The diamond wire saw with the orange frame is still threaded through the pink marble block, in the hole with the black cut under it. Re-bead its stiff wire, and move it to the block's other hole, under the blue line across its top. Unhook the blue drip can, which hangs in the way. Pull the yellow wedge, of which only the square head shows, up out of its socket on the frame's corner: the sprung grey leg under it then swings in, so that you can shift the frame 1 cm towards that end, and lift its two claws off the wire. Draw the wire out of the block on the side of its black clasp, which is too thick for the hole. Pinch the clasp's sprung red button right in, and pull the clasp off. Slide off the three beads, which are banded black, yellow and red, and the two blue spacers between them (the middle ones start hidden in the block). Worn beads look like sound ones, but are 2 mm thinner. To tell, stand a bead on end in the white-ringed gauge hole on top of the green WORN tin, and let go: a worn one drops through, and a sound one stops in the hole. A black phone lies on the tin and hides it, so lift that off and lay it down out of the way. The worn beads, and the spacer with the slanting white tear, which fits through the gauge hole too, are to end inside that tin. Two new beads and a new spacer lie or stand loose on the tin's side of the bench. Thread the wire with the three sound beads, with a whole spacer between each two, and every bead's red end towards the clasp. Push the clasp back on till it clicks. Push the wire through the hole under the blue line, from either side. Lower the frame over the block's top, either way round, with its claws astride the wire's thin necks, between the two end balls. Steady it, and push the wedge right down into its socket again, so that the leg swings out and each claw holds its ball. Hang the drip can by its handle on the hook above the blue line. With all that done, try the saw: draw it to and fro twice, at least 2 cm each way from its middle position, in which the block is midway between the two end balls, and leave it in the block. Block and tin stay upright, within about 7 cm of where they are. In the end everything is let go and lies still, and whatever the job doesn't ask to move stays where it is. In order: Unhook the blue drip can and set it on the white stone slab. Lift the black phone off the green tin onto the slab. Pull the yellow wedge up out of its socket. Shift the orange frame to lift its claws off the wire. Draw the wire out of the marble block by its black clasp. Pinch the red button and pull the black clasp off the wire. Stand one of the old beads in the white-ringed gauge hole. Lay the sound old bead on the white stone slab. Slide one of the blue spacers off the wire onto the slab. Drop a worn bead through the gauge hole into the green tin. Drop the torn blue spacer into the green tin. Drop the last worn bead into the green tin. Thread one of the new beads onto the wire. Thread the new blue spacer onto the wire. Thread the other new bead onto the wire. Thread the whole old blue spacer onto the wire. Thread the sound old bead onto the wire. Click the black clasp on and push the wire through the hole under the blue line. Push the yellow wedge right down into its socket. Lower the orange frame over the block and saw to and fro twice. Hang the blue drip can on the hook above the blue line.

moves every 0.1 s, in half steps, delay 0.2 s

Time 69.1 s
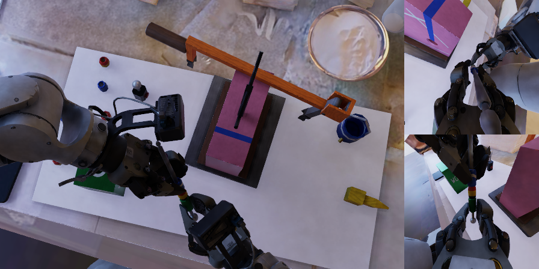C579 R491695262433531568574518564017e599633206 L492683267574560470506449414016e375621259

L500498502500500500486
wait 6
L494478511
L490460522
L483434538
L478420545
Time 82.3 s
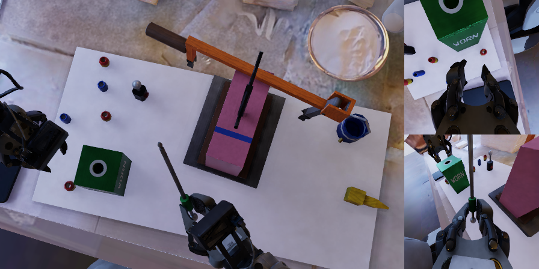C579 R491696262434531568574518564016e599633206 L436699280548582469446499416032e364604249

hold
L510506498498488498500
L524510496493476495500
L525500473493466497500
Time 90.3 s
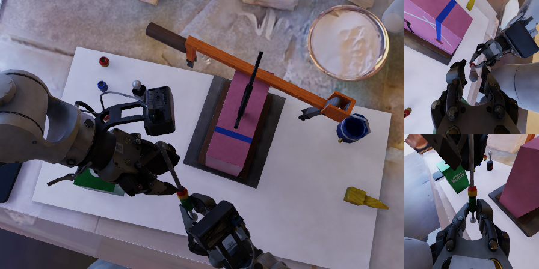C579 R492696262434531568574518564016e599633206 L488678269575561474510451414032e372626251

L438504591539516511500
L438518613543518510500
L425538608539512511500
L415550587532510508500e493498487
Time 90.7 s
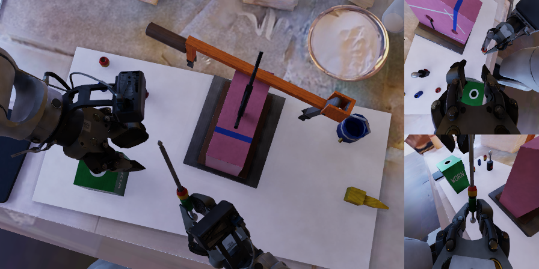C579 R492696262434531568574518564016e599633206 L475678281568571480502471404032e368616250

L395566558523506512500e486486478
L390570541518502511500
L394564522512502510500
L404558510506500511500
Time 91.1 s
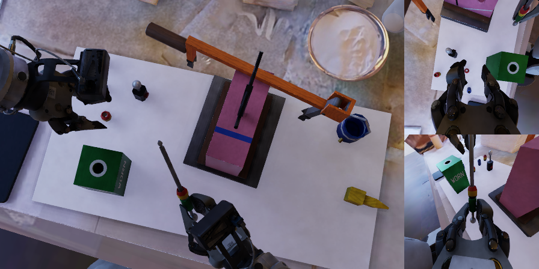C579 R492696262434531568574518564016e599633206 L457688298562578492496494400032e366614248

L431540503503500507500
L455526500
L478514500
L490506500
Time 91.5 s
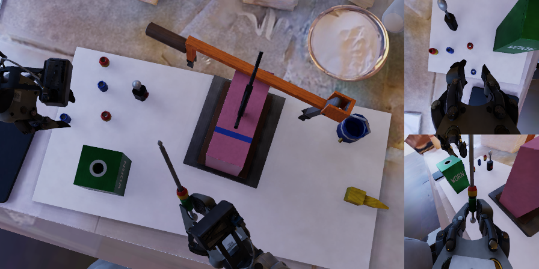C579 R492696262434531568574518564016e599633206 L440698300558581496495499400032e364608246

hold
hold
hold
hold
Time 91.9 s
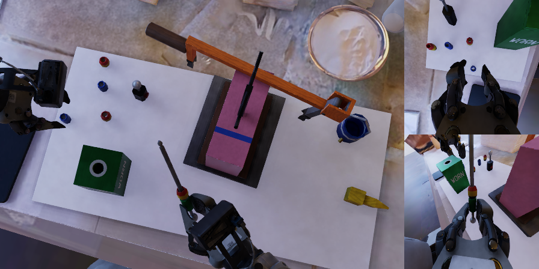C579 R492696262434531568574518564016e599633206 L439699300558581496495499400032e364608246

L498520500
L500538500
L504540499
L504534499
L502518502500500500468
L504506499500500500468
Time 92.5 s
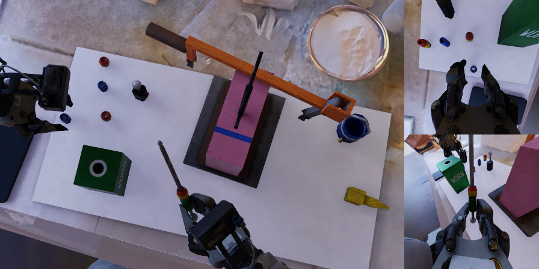C579 R492696262434531568574518564016e599633206 L438706300558582496495499400032e364614245

L502500502500500500481e501494506
L502500500500500500486e501492504
L500502498500500502486
L500500498500500500486
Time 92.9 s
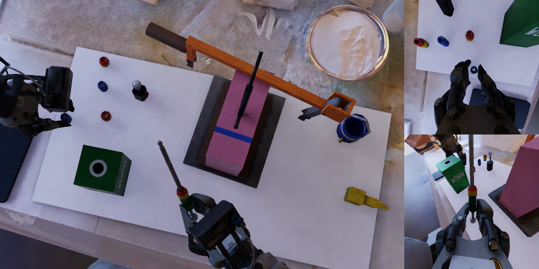C579 R492696262434531568574518564016e599633206 L438707300558582496495499400016e365615245

hold
hold
hold
hold
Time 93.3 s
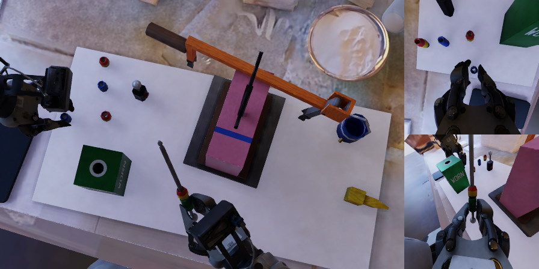C579 R492696262434531568574518564016e599633206 L438707300558582497495499400016e365614246

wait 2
L502484500
L502466500
L527458501495496497490
L549460499489494494490
L580442493484492489490
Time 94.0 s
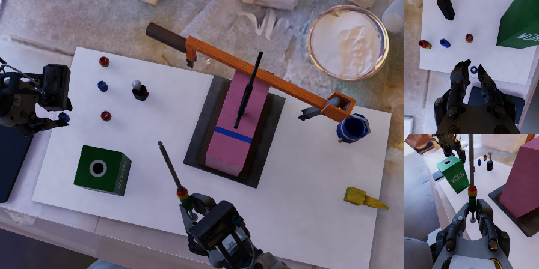C579 R492696262434531568574518564016e599633206 L439702300558582495497497400016e365612247

L596424492479488486490
L597410484480490490490
L588404479482494493490
L580396473485496495490
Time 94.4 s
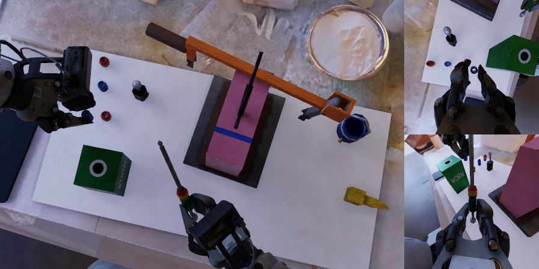C579 R492696262434531568574518564016e599633206 L454691297563577489504483402016e366614248

L573394468486496499490
L570394460484498499490
L569394456483498495490
L568416461482496489490
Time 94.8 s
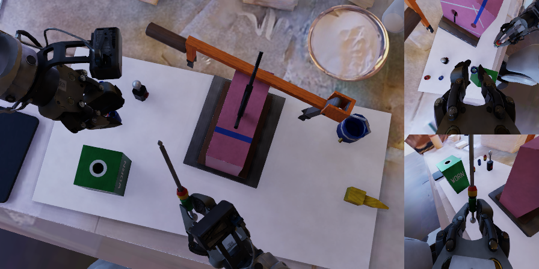C579 R492696262434531568574518564016e599633206 L471668290565574481509467406016e369615253

L567436465481496485490
L550464474483498487490
L535480481488498488490
L519492492493498495490
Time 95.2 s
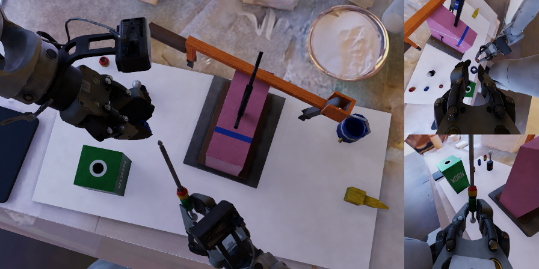C579 R492696262434531568574518564016e599633206 L482656284571566474510455411016e372619256

L507498497e506516501
hold
hold
hold
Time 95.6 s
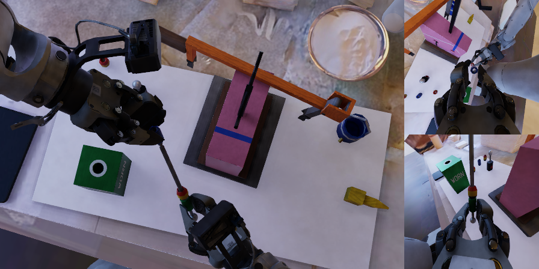C579 R492696262434531568574518564016e599633206 L485654282573563472509451413016e374621257

hold
L500504502499498496490
L498508502497496493490
L499522494497498494490
L503532485
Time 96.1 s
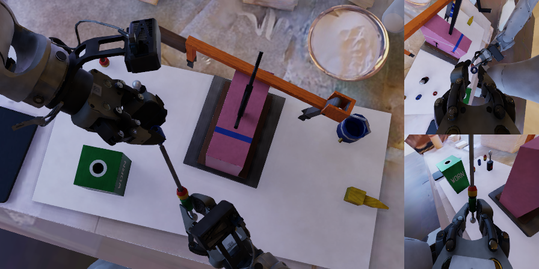C579 R492696262434531568574518564016e599633206 L486654282574561472508451413016e373622257

L511552470
L518570456
L521580447
L521582447
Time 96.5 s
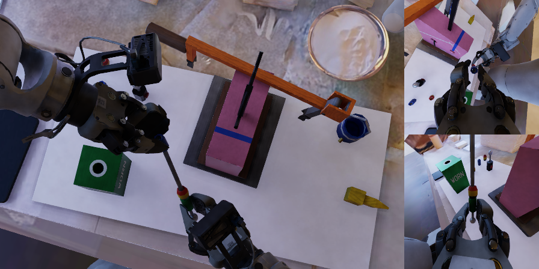C579 R492696262434531568574518564016e599633206 L487663279576560474509451413016e373624254

L517560458
L511540470e507530482
L505518485498500500519e506518489
L503504493498500500519
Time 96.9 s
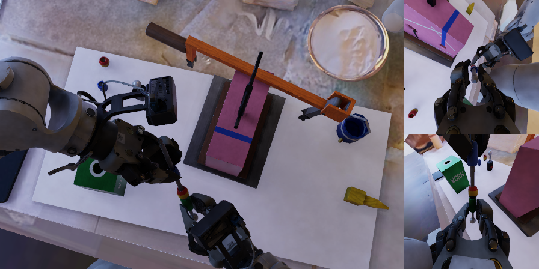C579 R492696262434531568574518564016e599633206 L490677271575560473508450414016e374630251

L502498500500500500515
hold
hold
hold
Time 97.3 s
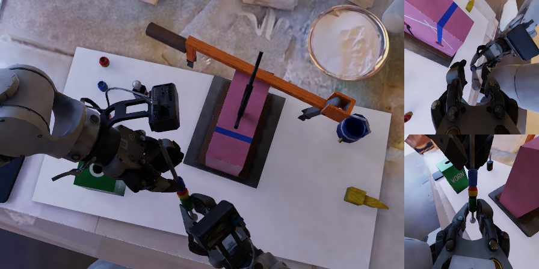C579 R492696262434531568574518564016e599633206 L491679270575560472509450414033e374632249

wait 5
L479496498
L459494498
L448496516501492508500
L449494532501484514500
L441494566504470524500
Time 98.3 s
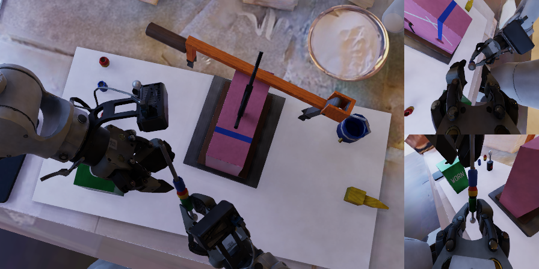C579 R492696262434531568574518564016e599633206 L486677270575560473510450414033e371627249

L432496592506458533500
L435506606507452535500
L442518611509450535500
L449534616508450533500e522552510
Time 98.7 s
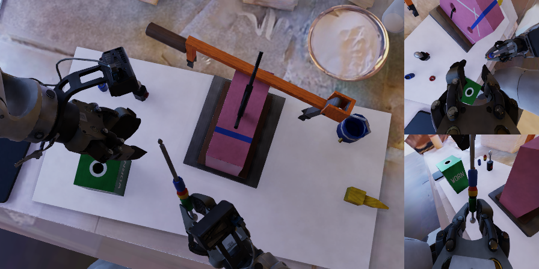C579 R492696262434531568574518564016e599633206 L474677285567574493541456420033e367616249

L458544612506450531500e538576519
L465556606506450529500
L466564600506454531500
L469566581503460528500
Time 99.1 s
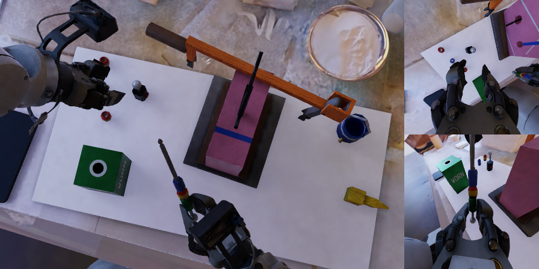C579 R492696262434531568574518564016e599633206 L462685309542589519577476441033e372624252

L474558568504466524500
L480544545503476518500
L488530525500486512500
L494516511499492506500
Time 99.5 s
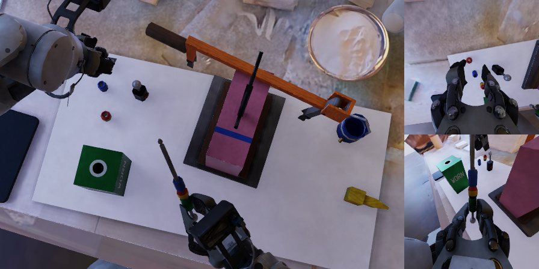C579 R492696262434531568574518564016e599633206 L456697326517593532594495465033e382633259

L499506504
hold
L496502501
L496502499
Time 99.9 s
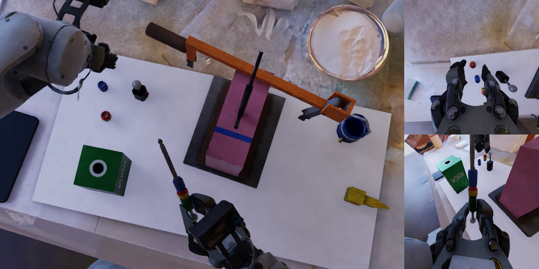C579 R492696262434531568574518564016e599633206 L455700328512594532595498470033e385635260

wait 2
L498520500
L498538500
L500546498
L500540498
L498522498500502500467
L497510496500502500467
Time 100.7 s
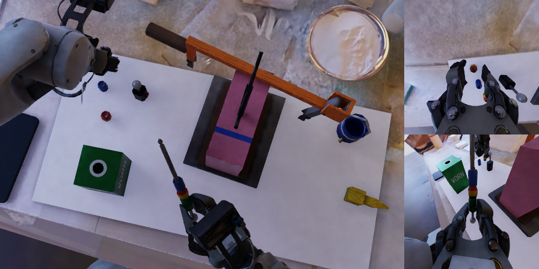C579 R492696262434531568574518564016e599633206 L455706329512594532595499470033e386637260

L498504498500500500480
L498502498500500500484
L498502498500500500484
L498502498500500500484
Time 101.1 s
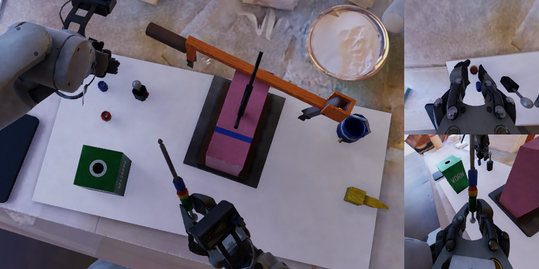C579 R492696262434531568574518564016e599633206 L455708328512594533595498469018e386638259

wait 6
L500484498
L500466498
L518446486499512492490
L533434471497522486490
L540420454495532483490
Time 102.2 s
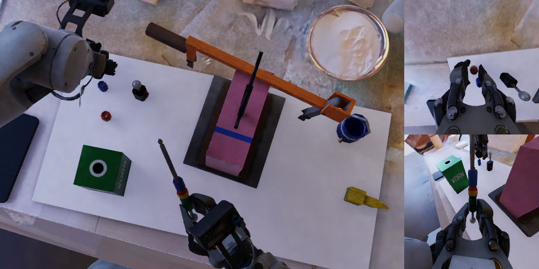C579 R492696262434531568574518564016e599633206 L455704326513594531595497468018e385636259

L548406440492540481490
L546398440492540481490
L546396440490542479490
L546394440490540479490
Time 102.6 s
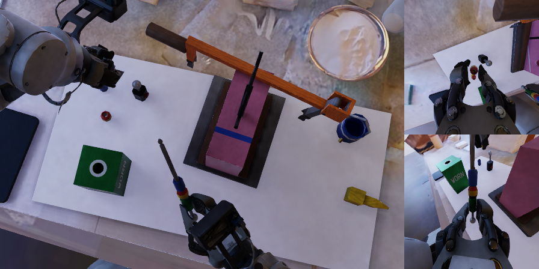C579 R492696262434531568574518564016e599633206 L464688315531593519582483446018e379630259

L546394440490540481490
L551402433486542482490
L556408432483540483490e524482538
L557430434481534483490e528484540
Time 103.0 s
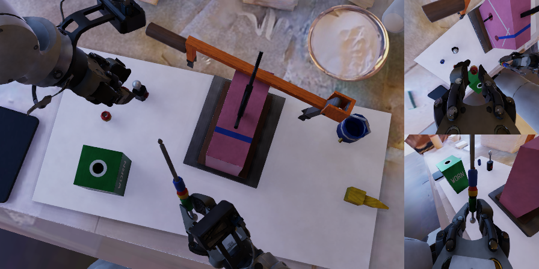C579 R492696262434531568574518564016e599633206 L472668299546589496559466427018e379626261

L548454442481528487490
L539478456484520491490
L529488472491512494490
L514494487495504497490e502484512
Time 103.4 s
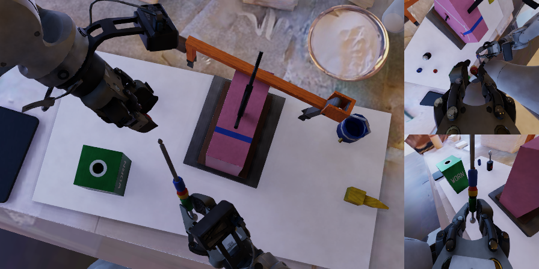C579 R492696262434531568574518564016e599633206 L482656286551581472537449422018e384625267

L506496497e495478507
L499498504
L502496502
L502496502
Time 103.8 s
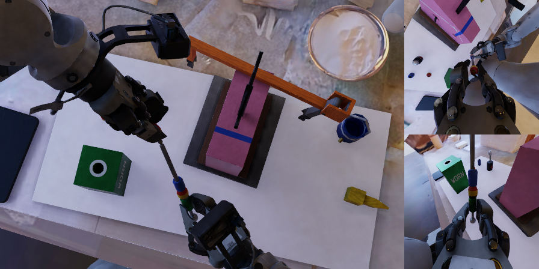C579 R492696262434531568574518564016e599633206 L485656283552579467533446423018e385625268

L503496504
L502496502
hold
hold
L503510495
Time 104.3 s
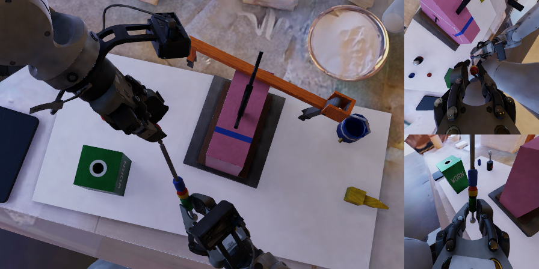C579 R492696262434531568574518564016e599633206 L485655283552579467533446423018e385624268

L506522489
L508536478
L509542474e492486500
L512554467e492486500
L512560465
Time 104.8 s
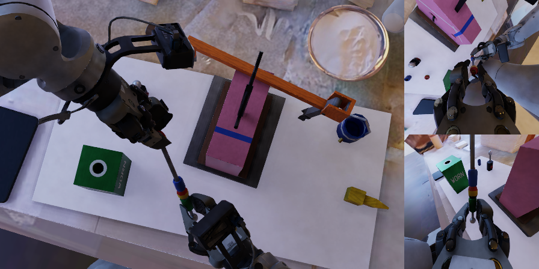C579 R492696262434531568574518564016e599633206 L487660280553579468533446423017e384625267

L509546470
L506532478
L506514489498502500517
L503504493498502500517e503496506
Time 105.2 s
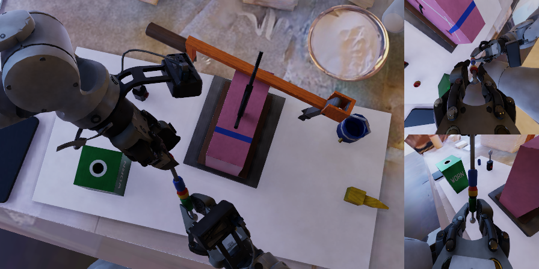C579 R492696262434531568574518564016e599633206 L489670275552579468533446422017e383625266

L502500500500502500513e501492506
hold
hold
hold
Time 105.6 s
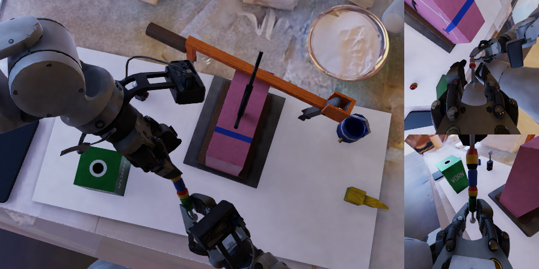C579 R492696262434531568574518564016e599633206 L489672274552579466532446423032e383625266

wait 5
L479494496
L459490489
L450494507511500502500
L453500523519502503500
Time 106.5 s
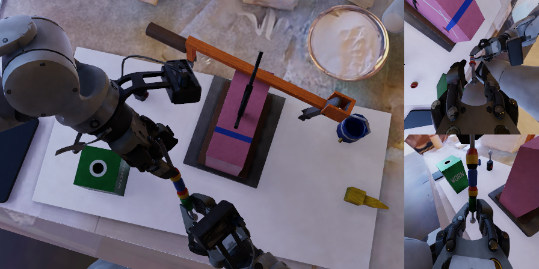C579 R492696262434531568574518564016e599633206 L485670273552579467532446422032e380622265

L448522559533502500500
L441542584544502498500
L437560595542502496500
L439570597538502497500
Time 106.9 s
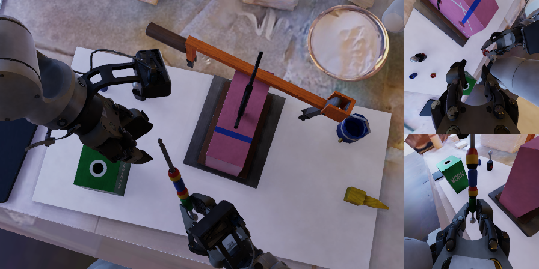C579 R492696262434531568574518564016e599633206 L477673282552583482530462413032e374616260

L436580593532502498500
L437580589530504496500
L439574577522504500500
L444568561516506501500
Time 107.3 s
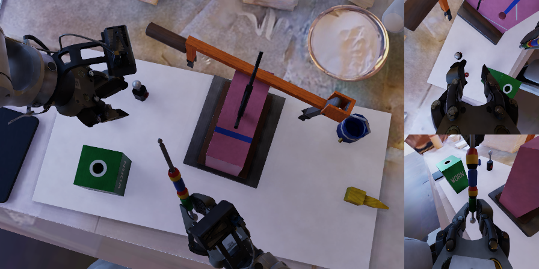C579 R492696262434531568574518564016e599633206 L465687303556583504526488404032e369612256

L465548541510504500500
L474534523502502502500e506524497
L492514510e503518495
L499504504
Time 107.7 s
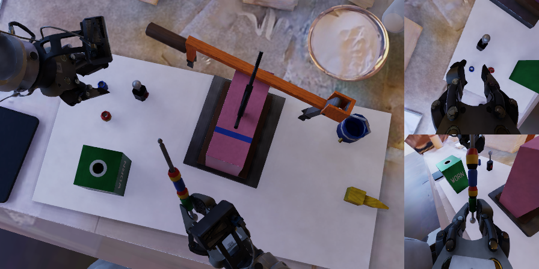C579 R492696262434531568574518564016e599633206 L456698315556582511522499402032e370615255

hold
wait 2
L500520500
L500538500
L499542496
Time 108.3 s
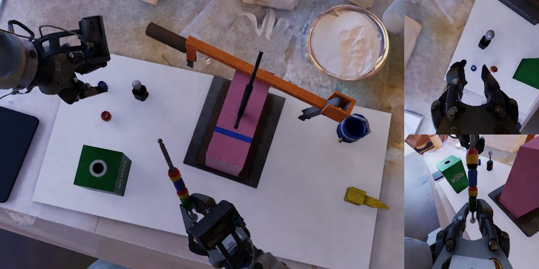C579 R492696262434531568574518564016e599633206 L455700316556582512521499402032e371617255

L501538494
L499522496500500500468
L500508498500500500468
L500500500500500500481
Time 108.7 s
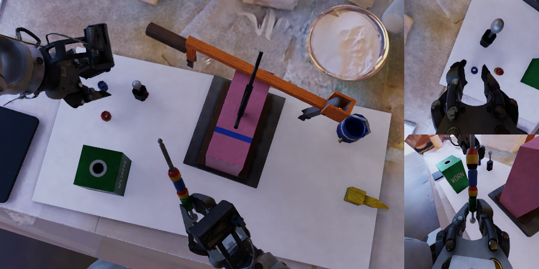C579 R492696262434531568574518564016e599633206 L455707316556582512521499402026e372621255

L500500500500500500486
L500500500500500500486
L500500500500500500486
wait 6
L500482500
L502462498498500498490
L520438488490502492490
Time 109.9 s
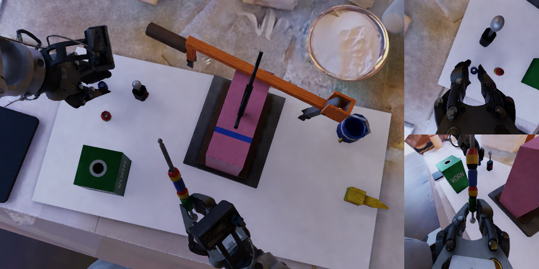C579 R492696262434531568574518564016e599633206 L455707315556582511521499402015e372621255

L538426475483502485490
L550408462479502484490
L554394453477504484490
L557386448479502486490
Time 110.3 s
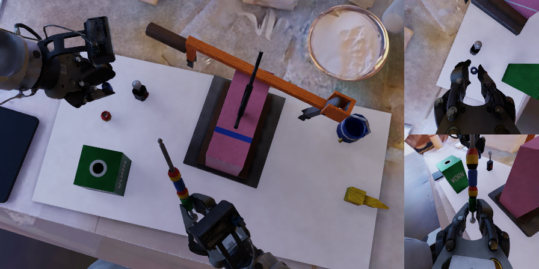C579 R492696262434531568574518564016e599633206 L461694310562578502520487403015e371617255

L553388445480502490490
L554390439478502492490
L556392439478500492490e501498504
L556412439478500492490e507512507
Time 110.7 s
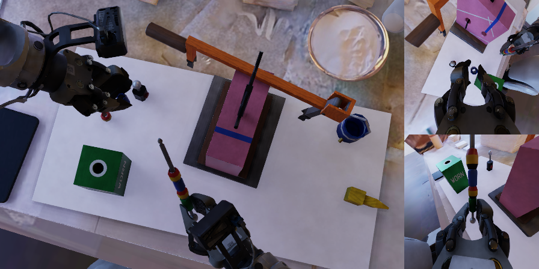C579 R492696262434531568574518564016e599633206 L472672298569571488518467407015e370612256

L554432441478500492490
L542464453481500495490
L531482470487502496490
L515494485493502497490
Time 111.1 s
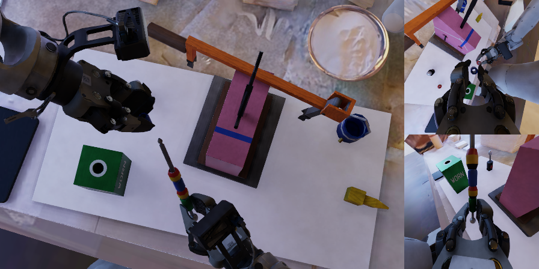C579 R492696262434531568574518564016e599633206 L482656286572565477517451415015e371614258

L505498495
hold
hold
L505514493
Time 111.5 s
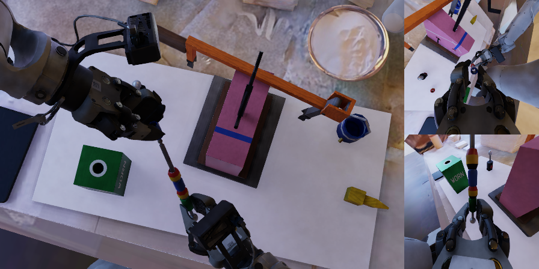C579 R492696262434531568574518564016e599633206 L485655284573563474516447417015e372616259

L508528486498498498490
L511546471
L511558463
L512550465
L509538474
